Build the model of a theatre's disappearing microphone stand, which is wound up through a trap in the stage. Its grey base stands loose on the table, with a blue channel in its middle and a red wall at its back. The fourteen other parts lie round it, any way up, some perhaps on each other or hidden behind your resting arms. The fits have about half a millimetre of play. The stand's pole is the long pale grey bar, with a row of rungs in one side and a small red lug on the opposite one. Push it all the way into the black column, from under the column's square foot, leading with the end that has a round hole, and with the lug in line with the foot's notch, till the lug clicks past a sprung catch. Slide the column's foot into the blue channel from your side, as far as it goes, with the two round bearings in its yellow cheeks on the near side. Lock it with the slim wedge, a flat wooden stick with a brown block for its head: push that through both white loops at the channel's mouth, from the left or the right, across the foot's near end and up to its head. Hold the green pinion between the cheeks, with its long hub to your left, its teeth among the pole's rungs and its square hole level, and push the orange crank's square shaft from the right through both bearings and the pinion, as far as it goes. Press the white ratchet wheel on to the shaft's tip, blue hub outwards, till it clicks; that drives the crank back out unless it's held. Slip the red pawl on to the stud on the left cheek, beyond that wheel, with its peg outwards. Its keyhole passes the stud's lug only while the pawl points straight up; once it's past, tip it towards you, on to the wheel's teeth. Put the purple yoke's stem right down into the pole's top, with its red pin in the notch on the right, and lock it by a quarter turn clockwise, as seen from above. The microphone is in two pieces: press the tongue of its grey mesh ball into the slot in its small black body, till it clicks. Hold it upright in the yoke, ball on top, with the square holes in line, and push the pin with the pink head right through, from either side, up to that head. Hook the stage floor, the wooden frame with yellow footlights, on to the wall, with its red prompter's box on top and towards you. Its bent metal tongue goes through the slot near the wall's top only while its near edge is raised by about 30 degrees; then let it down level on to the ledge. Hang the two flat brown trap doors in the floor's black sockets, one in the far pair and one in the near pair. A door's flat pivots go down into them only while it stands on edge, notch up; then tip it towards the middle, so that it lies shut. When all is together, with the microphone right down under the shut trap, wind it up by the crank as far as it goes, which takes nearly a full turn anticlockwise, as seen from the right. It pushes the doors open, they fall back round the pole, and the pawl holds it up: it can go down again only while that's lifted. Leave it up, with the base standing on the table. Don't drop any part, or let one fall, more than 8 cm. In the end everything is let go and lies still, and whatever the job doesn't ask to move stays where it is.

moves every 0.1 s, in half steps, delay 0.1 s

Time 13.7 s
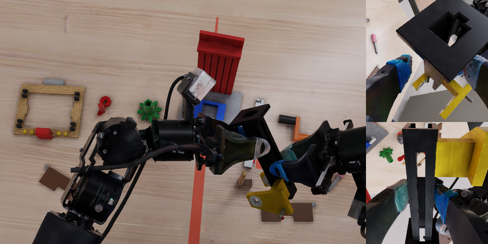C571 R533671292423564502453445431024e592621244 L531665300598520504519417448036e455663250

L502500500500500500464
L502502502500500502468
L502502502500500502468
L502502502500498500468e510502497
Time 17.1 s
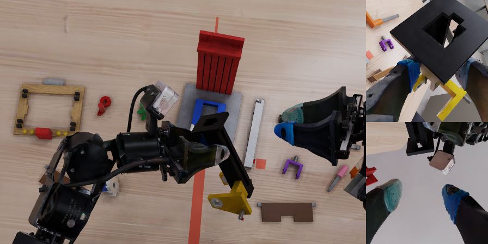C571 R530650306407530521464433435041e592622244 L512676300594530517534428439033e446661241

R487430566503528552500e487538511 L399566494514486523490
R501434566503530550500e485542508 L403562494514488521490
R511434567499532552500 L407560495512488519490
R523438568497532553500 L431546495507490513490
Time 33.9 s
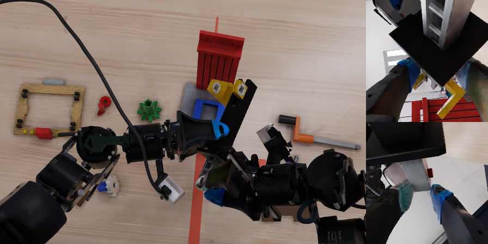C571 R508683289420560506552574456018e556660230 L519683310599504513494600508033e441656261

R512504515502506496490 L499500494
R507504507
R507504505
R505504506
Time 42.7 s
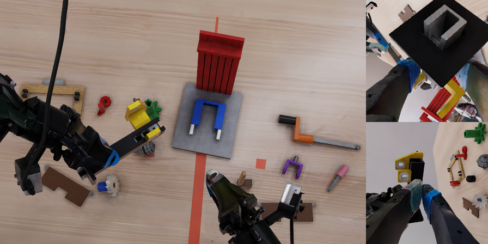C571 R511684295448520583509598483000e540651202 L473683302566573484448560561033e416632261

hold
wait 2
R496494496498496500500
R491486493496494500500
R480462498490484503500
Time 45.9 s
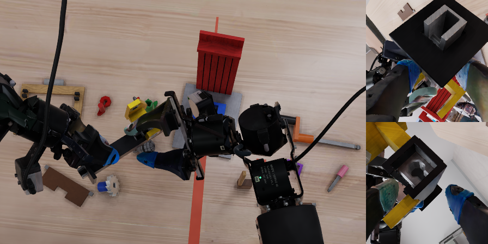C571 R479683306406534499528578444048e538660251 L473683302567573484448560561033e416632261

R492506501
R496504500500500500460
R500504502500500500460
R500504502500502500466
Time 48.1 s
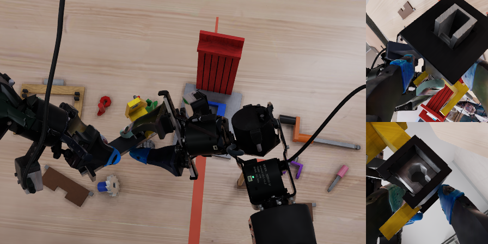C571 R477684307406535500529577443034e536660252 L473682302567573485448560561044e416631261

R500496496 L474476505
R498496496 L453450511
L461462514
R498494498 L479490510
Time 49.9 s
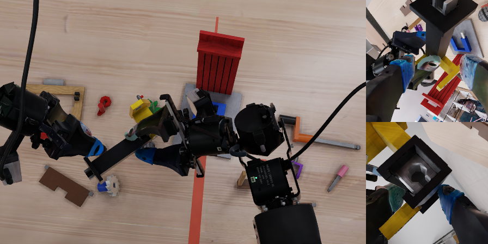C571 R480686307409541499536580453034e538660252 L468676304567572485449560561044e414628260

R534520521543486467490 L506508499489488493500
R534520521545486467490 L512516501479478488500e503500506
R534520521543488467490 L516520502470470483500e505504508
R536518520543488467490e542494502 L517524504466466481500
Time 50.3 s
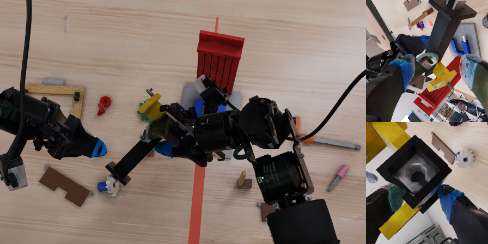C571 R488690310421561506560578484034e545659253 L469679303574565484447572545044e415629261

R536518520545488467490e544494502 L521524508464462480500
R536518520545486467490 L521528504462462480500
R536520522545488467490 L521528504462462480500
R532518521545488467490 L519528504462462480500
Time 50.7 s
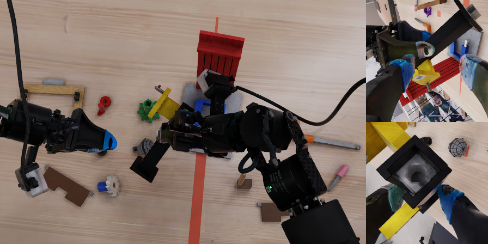C571 R495694313435574519576564512034e551658252 L474682305587549491452587511044e417633261

R534518519543488467490 L519530504462462480500
R534518517543486469490 L518530502462462480500
R534520517543488469490 L520530502462462480500
R536520518543488469490 L520530502462462480500
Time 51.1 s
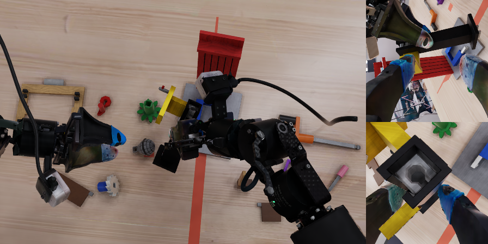C571 R501697317449578536585539534034e556658250 L478688305594534504468591475044e419638259

R534516517543486469490 L519528504462462480500
R532514517543488469490 L519526504462462478500
R530512517541488472490 L519526504462462478500
R521510512530490479490 L519526504464466482500
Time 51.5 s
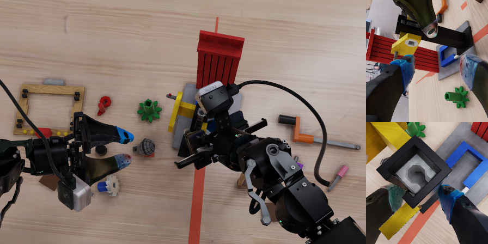C571 R507701319462576553587510549034e560657247 L482692306595523522493584446044e421643256

R515506509523494486490 L517526504466468483500
R511502509513498493490 L512518503476474486500
R507500505508500497490 L508514499483482490500
R505498508506500497490 L504506502491492495500
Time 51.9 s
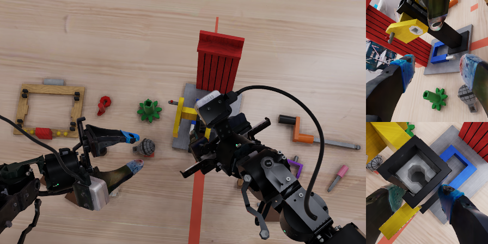C571 R509702319464574557585501552034e561657246 L484696306592519535511572432044e423646253

R505496508506500499490
R507496507506500499490
R505496508506500497490
R503498506
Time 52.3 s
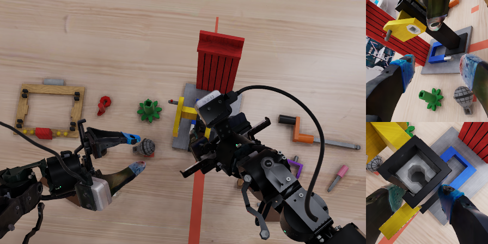C571 R509702320464573558585501552034e561657246 L485696306592518535512572431044e424647252

R502498504
R502498504
R500496504
hold
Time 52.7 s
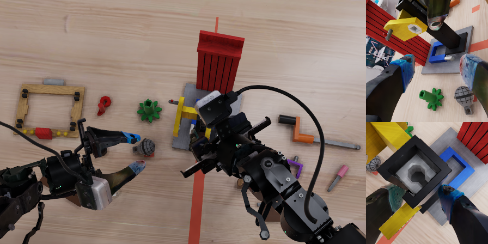C571 R509702320464573558585500552034e561657246 L485696306592518536512571431044e424647252

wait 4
R504502502502500502490
R506506503504502502490
R506508501
R502510496
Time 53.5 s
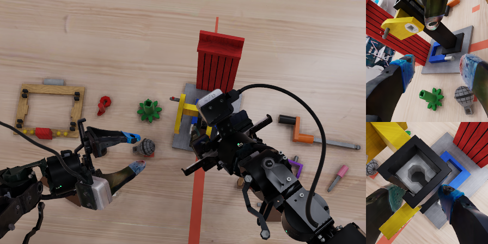C571 R510701321465571560586499552034e562657246 L485696306592518536512571431044e424647252

R499508494
R500506496
R502506496
R502506496
R500504496
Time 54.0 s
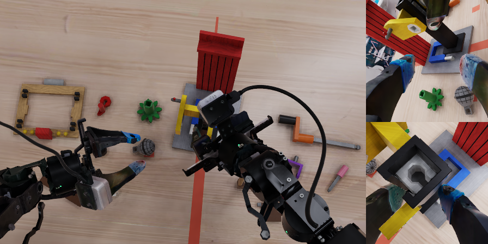C571 R510702321465572560586499552034e562657246 L485696306592518536512571431044e424647252

hold
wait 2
R500504500
R500508500498500502490
R502514496
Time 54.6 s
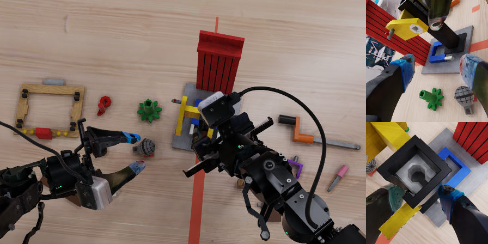C571 R510703321465572560586499551034e562657246 L485696306592518536512571431044e424647252

R501516492496500498490
R501514492
R501512494
R503518492494500499490
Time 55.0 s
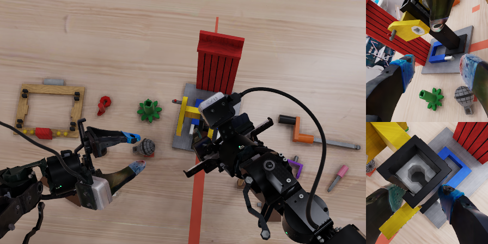C571 R510704321464572560586499551034e561657246 L485696306592518536512571431044e424647252

R507522487492500497490
R507520487492500497490
R509524485491500495490
R510530481489500495490
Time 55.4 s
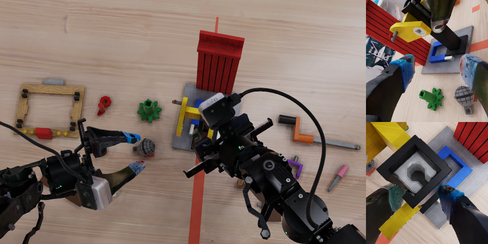C571 R510704321464572560586500552034e561657246 L485696306592518536512571431044e424647252

R510528481489500495490
R510532479487500493490
R512536477485502493490
R512532479487502493490
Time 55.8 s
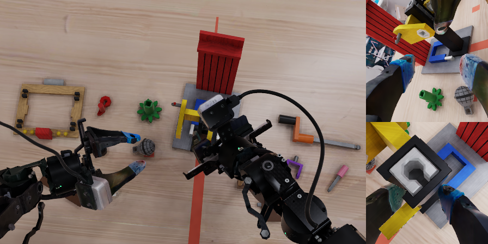C571 R510706320464572559585500552034e561657246 L485696306592518536512571431044e424647252

R512528481489502493490
R514530480489502493490
R511524485491502495490
R507516489494500497490
R505512493496500498490
R504506498498502498490
R502502502500502500490
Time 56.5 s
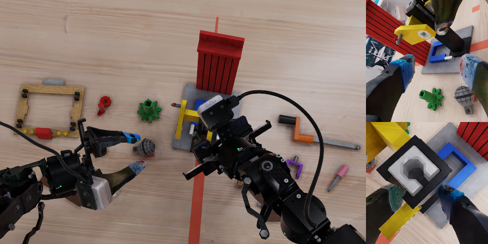C571 R510706320464572559585500552034e561657246 L485696306592518536512571431044e424647252

R500498504502500500490
R500498504
hold
hold
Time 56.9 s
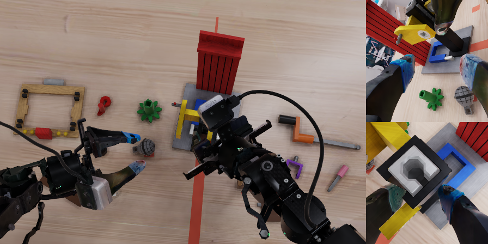C571 R510706321464572559585500552034e560657246 L485696306592518536512571431044e424647252

R504502500
R504504500
R502502500
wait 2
R500502502
R501502508
R503500512
R503500514
R503502514
R503502514
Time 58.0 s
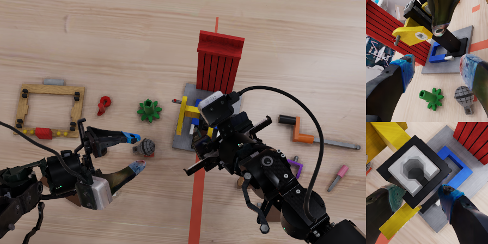C571 R510706323464572559585499552034e560657248 L485696306592518536512571431044e424647252

R503502512
R503502508
R502502504
hold
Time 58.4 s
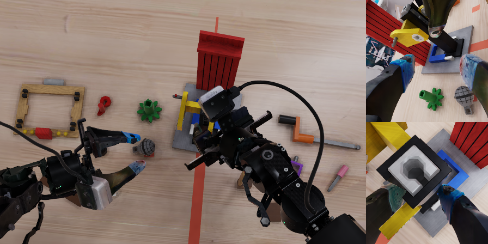C571 R510706325464572559585499553034e560657249 L485696306592518536512571431044e424647252

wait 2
R503502508
R506502516
R506502519
R506502519
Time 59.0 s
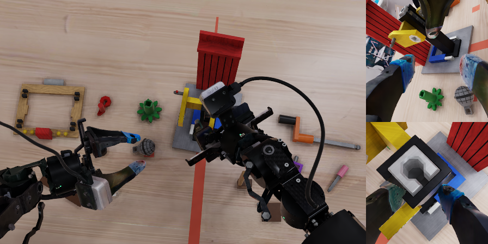C571 R511706327464572559585499552034e559656251 L485696306592518536512571431044e424647252

R506502519
R506502519
R506502518
R505502514
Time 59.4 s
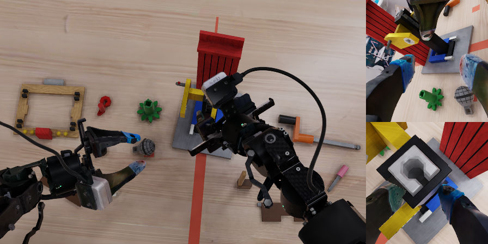C571 R512706331464572559585499552034e558656254 L485696306592518536512571431044e424647252

R505502512
R505502512
R503502514
R503502512
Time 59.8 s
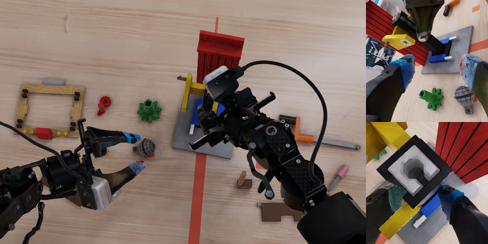C571 R512706334464572559585500553034e557655256 L485696306592518536512571431044e424647252

R503502506
R504502502
R504502502
R504502502
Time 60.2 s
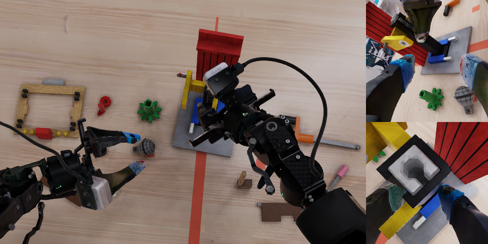C571 R512706334463572559585500553034e557655257 L485696306592518536512571431044e424647252

R504502502
R504502502
R504502502
R504502502
R502500500500500500514
R500500500500500500510
R500500500500500500508
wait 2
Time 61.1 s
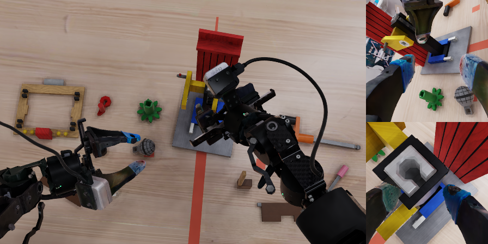C571 R512706334464572559585500553043e557655256 L485696306592518536512571431044e424647252

hold
R503492494
R507484487
R511466473
R511456455500500502500
R504434443504498504500 L510502497494498505500
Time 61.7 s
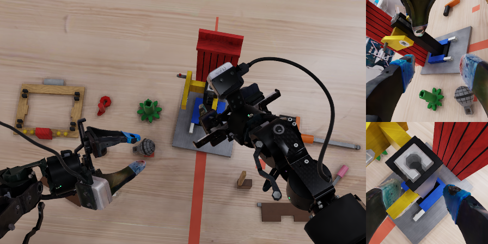C571 R515700331464571560585499552043e562654252 L485696306592518536512571431044e424647252

R499420434506496503500 L520504496489498509500
R509410431511494507500 L541502488478500516489
R521410431513494507500 L553508485468498525489
R552424440513494507500 L568502479465498528494
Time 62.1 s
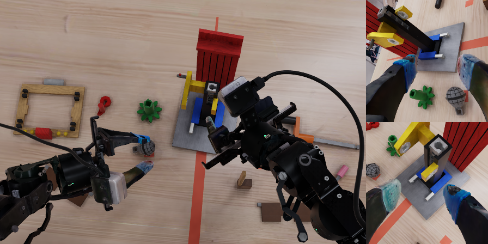C571 R518683319460566564584498554043e573649241 L491699305586537535506560421034e424646253

R567432449511492509500 L574502476461498530500
R593456470511492505500 L578498480461498530500
R603472483511492505500 L583498482463498528500
R610498499506496503500e533438468 L581498484463498530500
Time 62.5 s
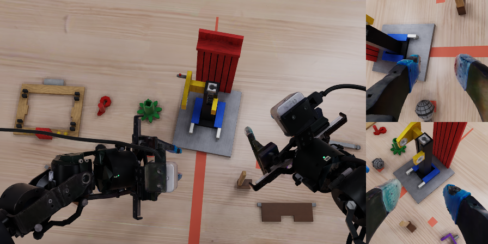C571 R534671312452556567581499559043e585637231 L503702300572566522498533406034e429650257

R607516509502498504500e516466484 L579498488463496530500
R580520512 L577496490466496526500e579520564
R559520510498500500500 L570500493468496525500e578504570
R526510503 L546506495478498522500
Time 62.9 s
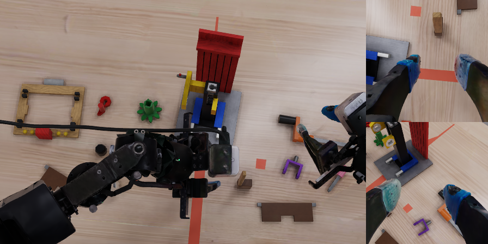C571 R550674314449554567580500560043e589631228 L517703297555583503497506400034e443655265

R510504503 L534502499485500514500
L516502498493500509500
L504502500e503492514
Le495492511
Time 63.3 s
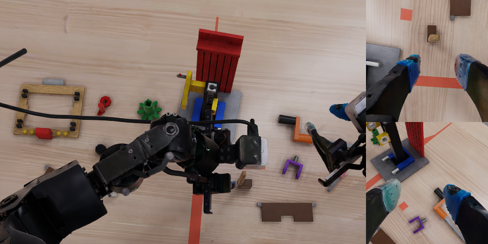C571 R552674315450554567580500560043e589631229 L522703297550587498497499400034e450655270

hold
hold
hold
hold
hold
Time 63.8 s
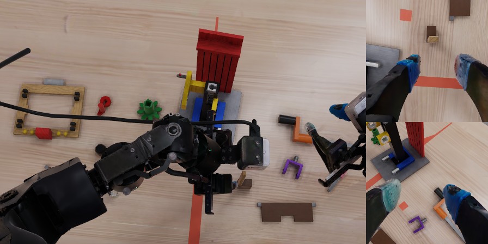C571 R552674315450554567580500560043e589631229 L522703297549587498497499400034e450654272

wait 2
L508520503500500500493
L515536505500502500493
L514540501
L514530499e514492517
